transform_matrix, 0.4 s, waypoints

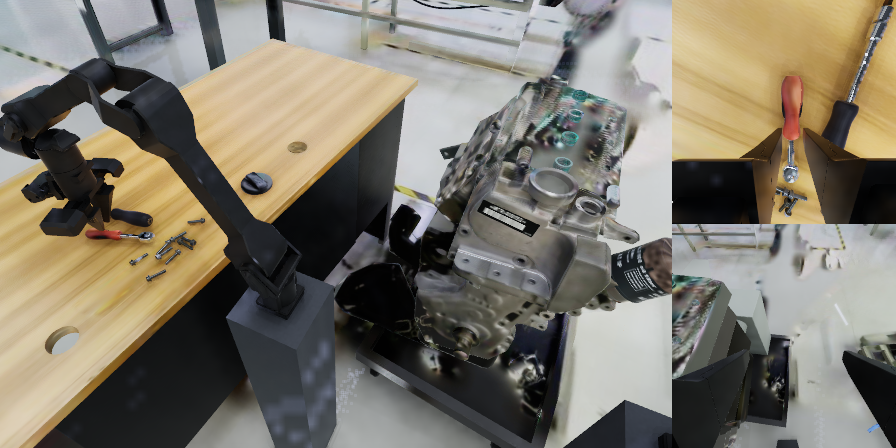R 354 -315 276, 75 -1 -66, -3 -100 -1, 86. L -21 699 50, 1 0 -100, 94 35 0, 19. Camera -325 40 618, 62 31 -72, 43 -90 -1
right matrix: 0.659 -0.026 0.752 0.354 -0.027 -1.000 -0.010 -0.315 0.752 -0.014 -0.659 0.276; gripper: 0.086
left matrix: -0.353 0.935 0.006 -0.021 0.935 0.353 -0.004 0.699 -0.006 0.005 -1.000 0.050; gripper: 0.019

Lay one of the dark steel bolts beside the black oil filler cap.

right matrix: 0.658 -0.025 0.753 0.354 -0.026 -1.000 -0.010 -0.315 0.753 -0.013 -0.658 0.276
left matrix: -0.354 0.935 0.005 0.052 0.935 0.354 -0.002 0.633 -0.003 0.004 -1.000 0.053; gripper: 0.020
